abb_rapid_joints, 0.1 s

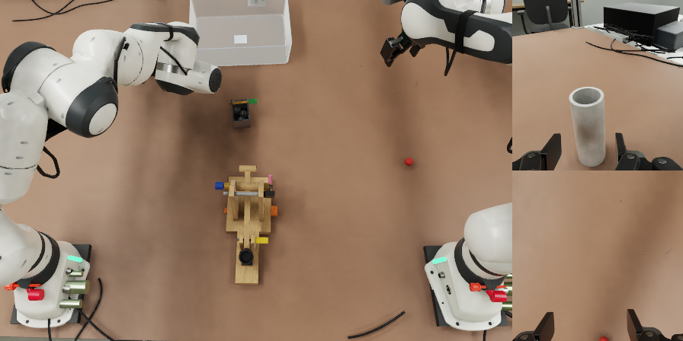R joints 6 -11 12 -131 3 125 -7, 474 -369 297, 10 4 -99, 41 -91 1, 72. L joints -41 49 8 -97 70 111 -140, 654 384 68, 49 77 -40, 85 -53 0, 54. Camera -239 -15 1154, 42 1 -91, 0 -100 -1
T_ROB_R: MoveAbsJ [6.4,-11.4,11.5,-131.4,2.8,125.5,-7.0], vmax, fine, tool0;
T_ROB_R: g_MoveTo 71.7;
T_ROB_L: MoveAbsJ [-41.1,49.1,8.1,-96.7,69.6,110.6,-139.9], vmax, fine, tool0;
T_ROB_L: g_MoveTo 53.7;

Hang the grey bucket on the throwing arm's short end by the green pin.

T_ROB_R: MoveAbsJ [7.6,-8.6,14.5,-133.8,2.2,135.2,0.3], vmax, fine, tool0;
T_ROB_R: g_MoveTo 72.3;
T_ROB_L: MoveAbsJ [-40.9,41.4,7.7,-105.5,71.3,114.9,-139.6], vmax, fine, tool0;
T_ROB_L: g_MoveTo 53.1;
